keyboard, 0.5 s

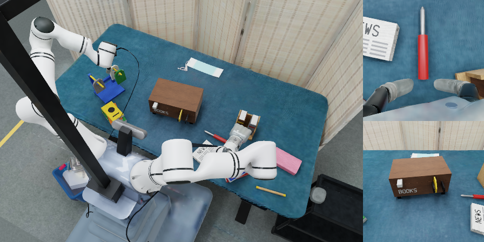R 237 1103 582, -29 94 18, 53 0 85, 29, tips -2 94 122, -15 119 150, -15 87 76, -34 79 72, -51 80 66. L -343 951 875, -6 97 -23, -9 22 97, 38, tips 3 89 127, 20 125 150, 21 87 84, 37 78 73, 54 80 67. Camera 1155, 1 85 53, 100 -1 0

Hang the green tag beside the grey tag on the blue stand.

R> z7 L> d15 r2 w8 i4 e20 l7 z20 thumb 1 -4 5 index 0 5 1
